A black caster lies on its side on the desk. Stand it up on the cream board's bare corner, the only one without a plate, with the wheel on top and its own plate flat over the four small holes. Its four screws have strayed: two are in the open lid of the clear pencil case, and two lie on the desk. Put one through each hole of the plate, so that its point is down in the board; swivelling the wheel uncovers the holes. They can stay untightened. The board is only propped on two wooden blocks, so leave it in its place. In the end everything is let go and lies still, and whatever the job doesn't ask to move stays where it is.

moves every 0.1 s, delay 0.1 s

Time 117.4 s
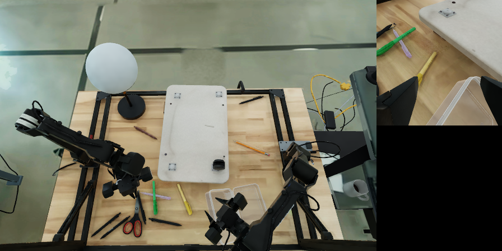C564 R519720278438551559567495574057 L449729286527577443590501543005

L604485528489472491496
L606488540489472490496
L600491551489473490496
L588495556489475490496
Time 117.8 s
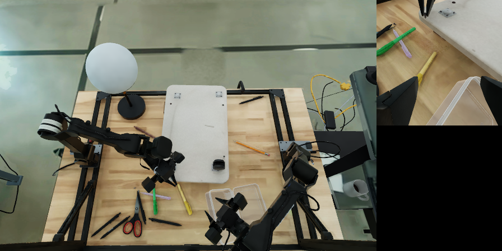C564 R519720278438551559567495574057 L489724299558564449567499574005

L572499555491479491496
L552501546493484493496
L530501529496491496496
L511501511498496498496
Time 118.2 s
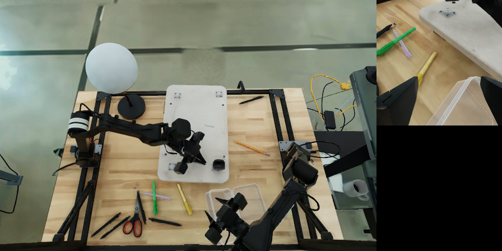C564 R519720278438551559567495574057 L515724320577551461544502590005

L502500501
hold
hold
hold
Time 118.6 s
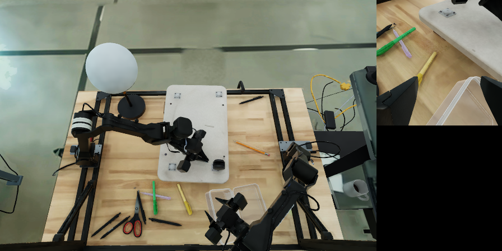C564 R519720278438551559567495574057 L517724321578550463542502591005

hold
L503501500
L505505499
L507505498
L505503498
L504502498
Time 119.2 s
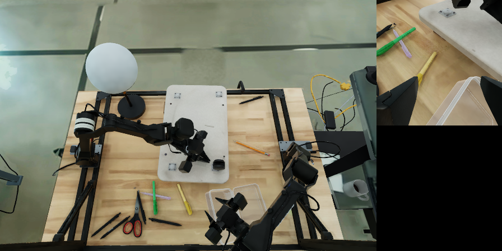C564 R519720278438551559567495574057 L518726321578550463542502591005

L504502498
L505503499
L504503499
L504502499
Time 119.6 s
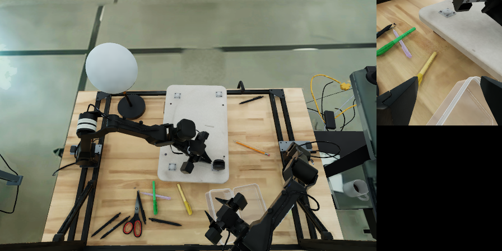C564 R519720278438551559567495574057 L520727321578550463542502591005

L504502499
L504501498
L503501499
L503500499
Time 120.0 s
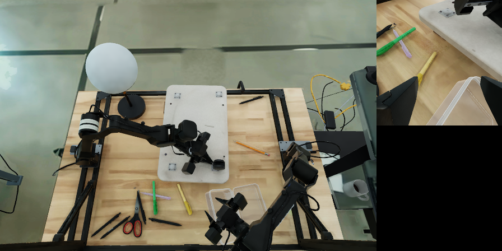C564 R519720278438551559567495574057 L521727320578550463542502591005

L503501499
L503502498
L502503500
L500503499
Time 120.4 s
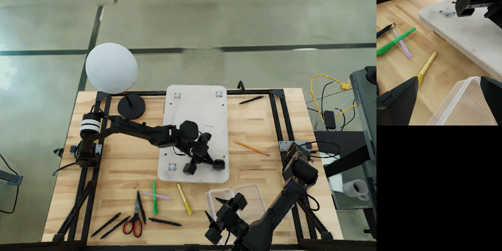C564 R519720278438551559567495574057 L523728320578550463542502591005

L500503500
L500504500
L500504500
L500504500
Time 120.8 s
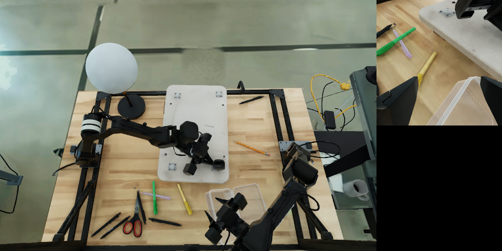C564 R519720278438551559567495574057 L523729319578550463542502591005

L500503500
hold
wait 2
L499500500500500500514
L499500500500500500507
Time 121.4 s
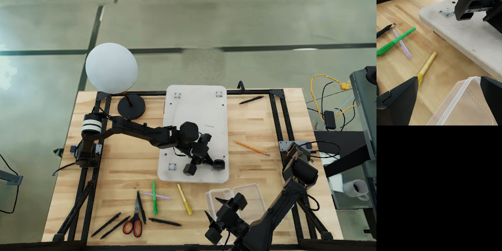C564 R519720278438551559567495574057 L523729319578550462542502591006

hold
hold
hold
hold
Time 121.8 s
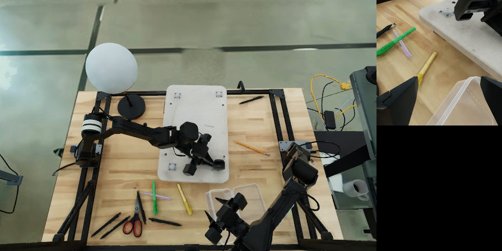C564 R519720278438551559567495574057 L522730319578550462542502591012

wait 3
L496497502
L491494504
L489492506
L492494504
L493492503502505505500
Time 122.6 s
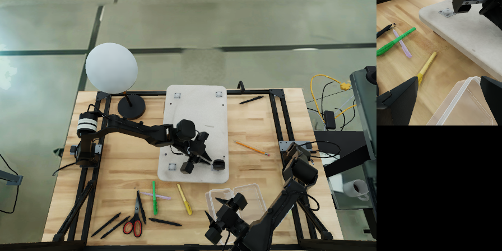C564 R519720278438551559567495574057 L519727321578550463542502591012

L493491503505509509500
L494491502504508508500
L497492501505509508500
L498492500507511511500
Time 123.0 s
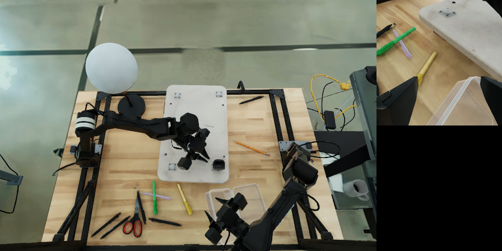C564 R519720278438551559567495574057 L517723322569559458550503586012

L498491501510513512500
L499491500510514512500
L499492500510514512500
L499491500511513511500
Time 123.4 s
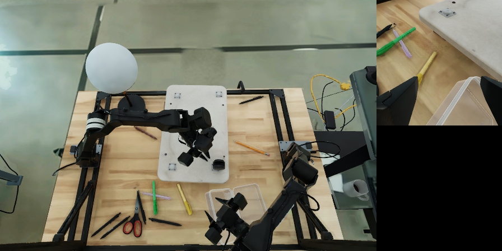C564 R519720278438551559567495574057 L517720322550574455565503576012

L499495500507508507500
L499498500502503502500
hold
hold
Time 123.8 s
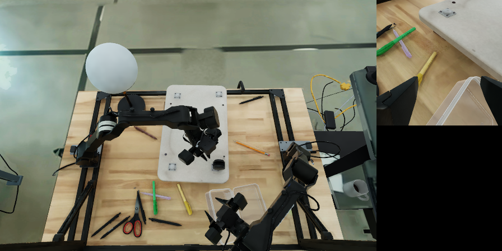C564 R519720278438551559567495574057 L516718322539581456572503569012

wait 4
L499500498501501500500
L495502493504504499500
L489505485507509498500
L482507476510514497500
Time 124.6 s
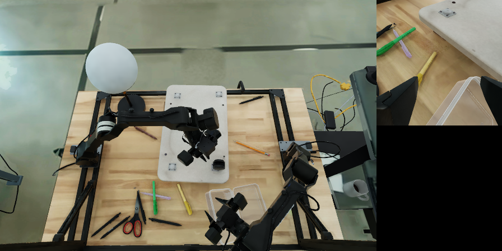C564 R519720278438551559567495574057 L515718320538582457574501567012

L474510471513518497500
L468512468516522497500
L462514468518525496500
L455516467520529495500
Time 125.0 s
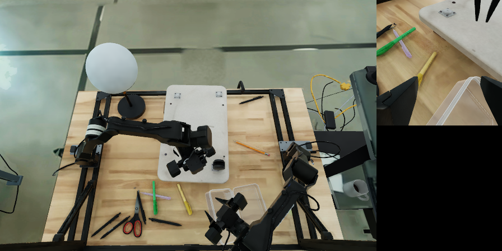C564 R519720278438551559567495574057 L504722308530588464589487543012

L449517469521532494500
L444519474521534494500
L441521479522535495500
L440521485522536495500
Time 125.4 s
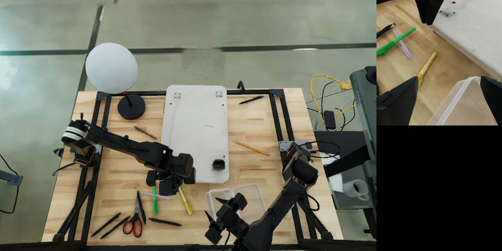C564 R519720278438551559567495574057 L483728296523595477597475493012

L441521492522536494500
L442522498521536495500
L445521503521535495500
L450519508520534496500
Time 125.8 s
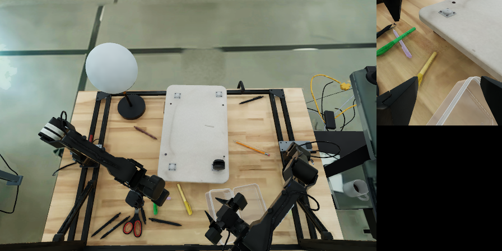C564 R519720278438551559567495574057 L460736293523597494577478440012

L456518511518531496500
L463517513516528496500
L469515513514524497500
L476512512511519498500
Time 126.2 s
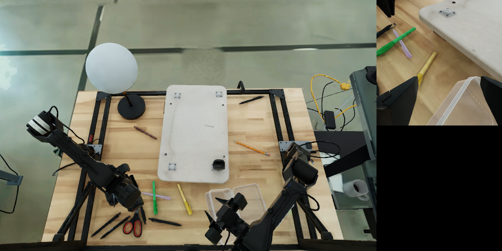C564 R519720278438551559567495574057 L443743297527596507544494410012

L483509510508514498500
L490505506505508499500
L496502502502503500500
hold
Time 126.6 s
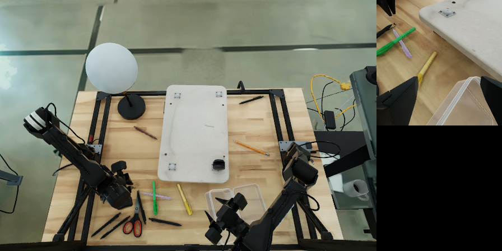C564 R519720278438551559567495574057 L437746300531595511528502404012

hold
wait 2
L500504500
L500507499501501500500
L499508499
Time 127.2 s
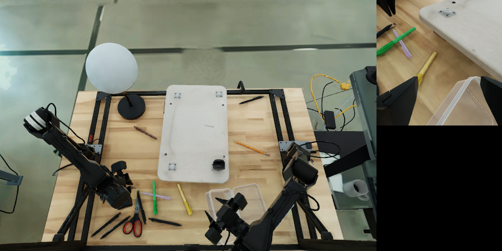C564 R519720278438551559567495574057 L437746300531595511528502404012

L500507499
L500506500
L500506500500501500500
L500505499
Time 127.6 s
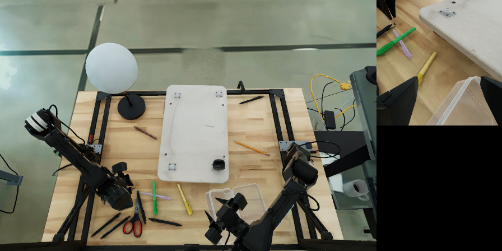C564 R519720278438551559567495574057 L437749300531595511527502404012

L500505499
L500504500
L500504500
L500503499
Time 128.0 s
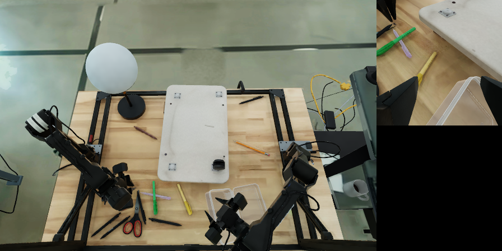C564 R519720278438551559567495574057 L437751299531594511526502404012

L501503500
L500504500
L500504500
L500503500
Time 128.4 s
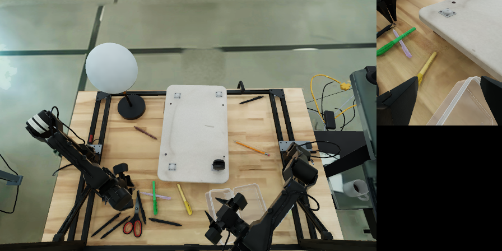C564 R519720278438551559567495574057 L437752299531594511526502404012

L500504500
L500504500
L500504501
L499503501
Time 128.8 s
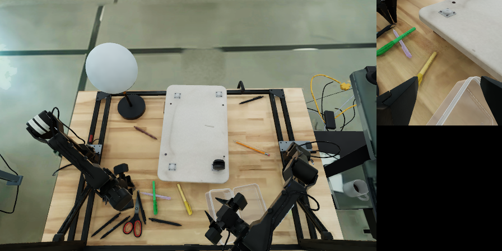C564 R519720278438551559567495574057 L437753299531594511526502404012

L499503500
L500502500
hold
hold
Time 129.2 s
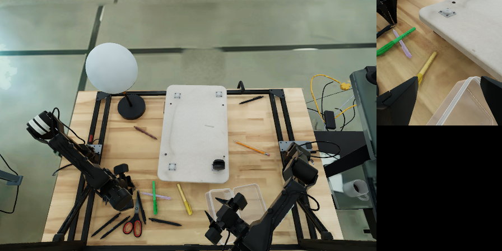C564 R519720278438551559567495574057 L437754299531594511526502404012

hold
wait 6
L500501500500500500489
L500501500500500500489
L499496501
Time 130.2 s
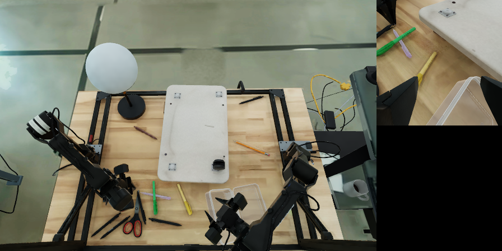C564 R519720278438551559567495574057 L437754299531594510526502404005

L499491501
L500487500499493504500
L500486500498486507496
L500487499496483508496
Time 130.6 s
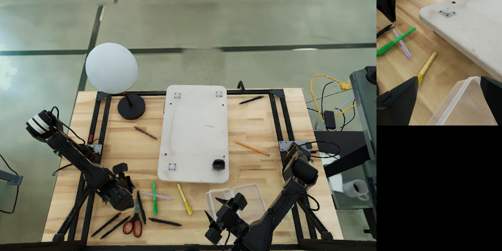C564 R519720278438551559567495574057 L437751299527595512532503405005

L499489500496483508496
L500490500495482508496
L499491500495482509496
L500490499495482508496
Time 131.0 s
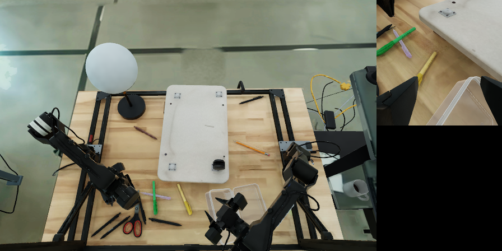C564 R519720278438551559567495574057 L437746300513598511554502416005

L499491499495483507496
L500491499494482507496
L500491499493482507496
L500490499492482506496
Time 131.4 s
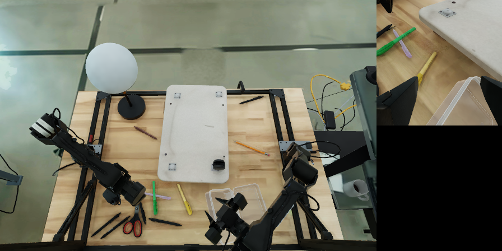C564 R519720278438551559567495574057 L436743299501600506573503432005

L500491499492483506496
L500491499492483505496
L500491498492483504496
L500491499492482504496
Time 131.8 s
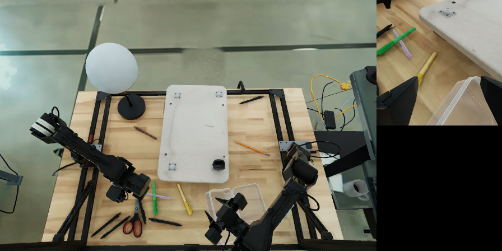C564 R519720278438551559567495574057 L436740299493600494587503451005

L500491499492482504496
L501491499491482503496
L501490499490483503496
L500491499491483502496
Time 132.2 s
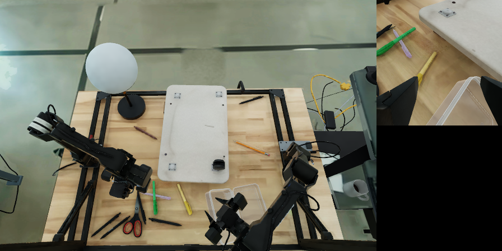C564 R519720278438551559567495574057 L436736299492598481597503475005

L500491498491482501496
L500492498490482501496
L501491500490482501496
L501491499490483500496
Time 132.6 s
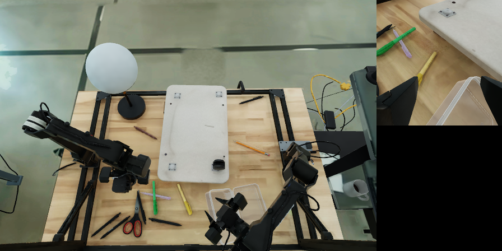C564 R519720278438551559567495574057 L436733298497594467600503499005

L501491499491483499496
L501491499491483498496
L501490499491482498496
L501491499491482498496
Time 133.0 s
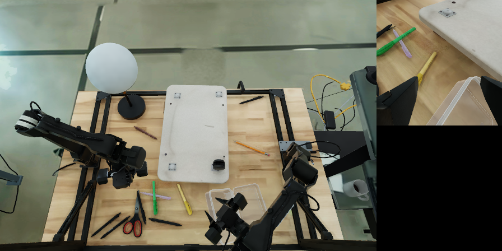C564 R519720278438551559567495574057 L436730298508589456597502523005

L501491499491483497496
L500491500491483496496
L501491500491482496496
L501494500495489497496
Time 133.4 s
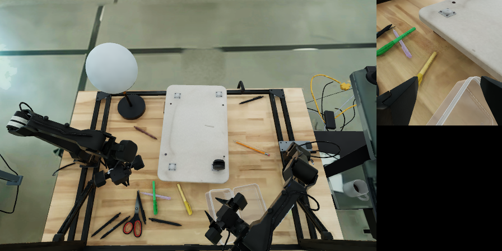C564 R519720278438551559567495574057 L436726297524583449589502546005

L501498500498497499496
hold
hold
hold
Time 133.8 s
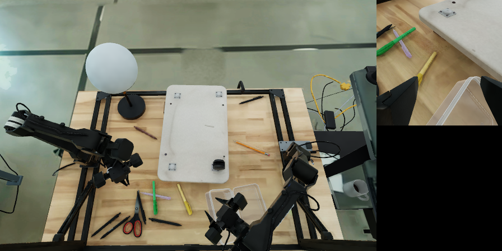C564 R519720278438551559567495574057 L437726298529581449586502552005

hold
L504499500501498500496
L517499502502494498496
L535497505503487497496
L553496507504481495496
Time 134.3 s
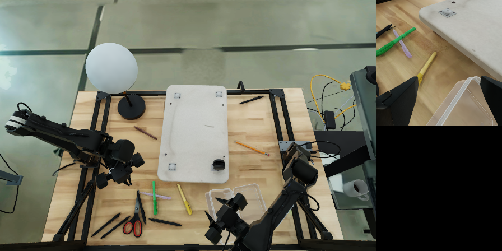C564 R519720278438551559567495574057 L441725298532581452583500556005

L567494509503475493496
L576495511502471491496
L583494512500468489496
L584494514498466487496
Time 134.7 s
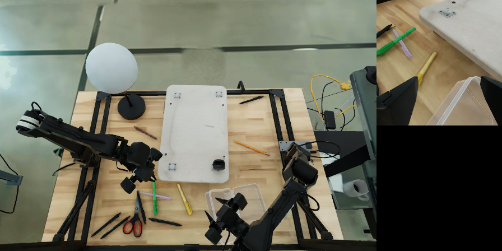C564 R519720278438551559567495574057 L468724302554579471558490581005

L582495514495465485496
L575497514493466484496
L567499514491469484496
L556500513491473484496
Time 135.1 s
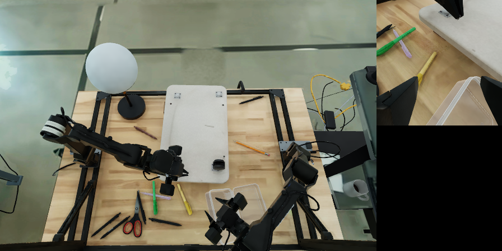C564 R519720278438551559567495574057 L499724308576565499512488599005

L543502510492477486496
L531502507493483489496
L518502505495490494496
L507501502498496497496
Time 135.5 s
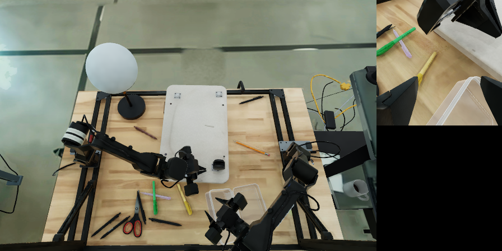C564 R519720278438551559567495574057 L515725312584552516482498598005

L502499501
hold
hold
hold
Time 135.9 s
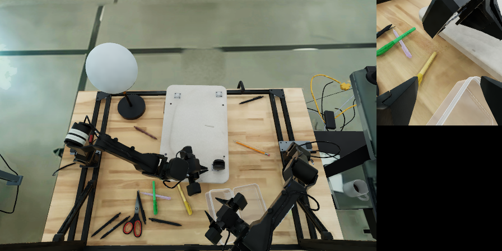C564 R519720278438551559567495574057 L516725312585550518480500598005

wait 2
L503502500
L506503501
L507503500
L504502500
L504501500
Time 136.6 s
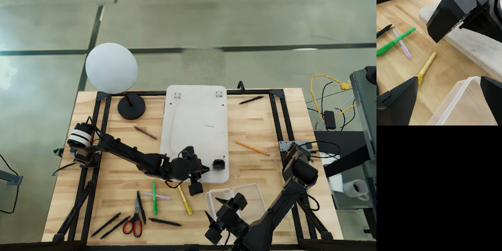C564 R519720278438551559567495574057 L518726313584550518479499598005

L505501500
L505502500
L504502500
L503501501
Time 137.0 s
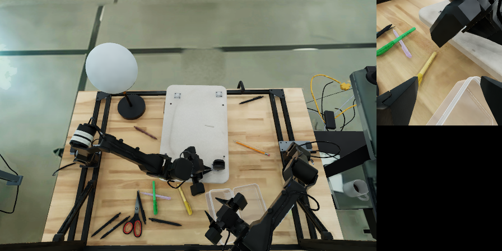C564 R519720278438551559567495574057 L520727313584550518479499598005

L503500501
L504500500
L504500500
L504500500
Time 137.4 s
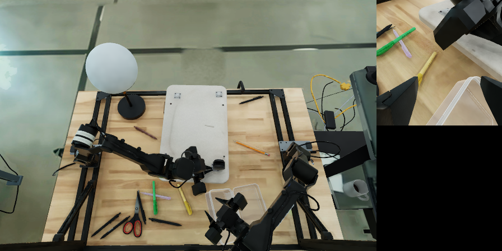C564 R519720278438551559567495574057 L521727313585550518479500598005

L503501500
L503500500
L501502500
L500502501
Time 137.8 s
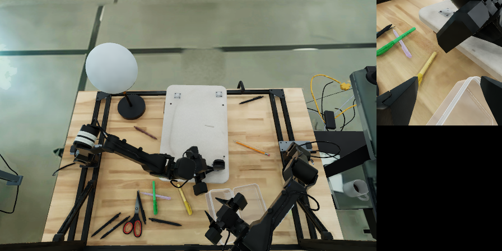C564 R519720278438551559567495574057 L522728313585550518479500598005

L500503500
L500504500
L500503500
L500503500
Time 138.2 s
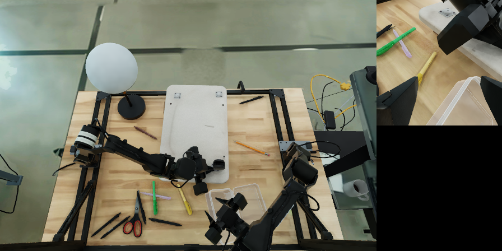C564 R519720278438551559567495574057 L523729313585550518479500598005

L499503499
L499502500
hold
hold
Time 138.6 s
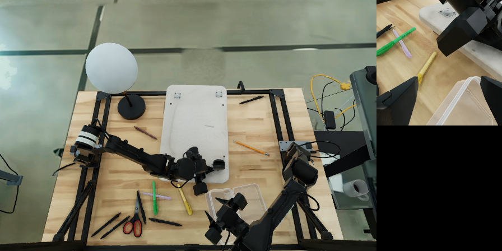C564 R519720278438551559567495574057 L522730313585550518479500598005

hold
hold
L500500500500500500514
L500499500500500500507
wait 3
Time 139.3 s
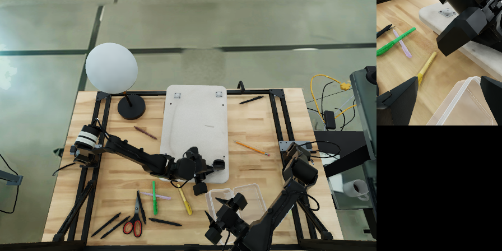C564 R519720278438551559567495574057 L522730313584550518479500598012

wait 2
L495496499
L490493498
L490494498
L491494499500500500508
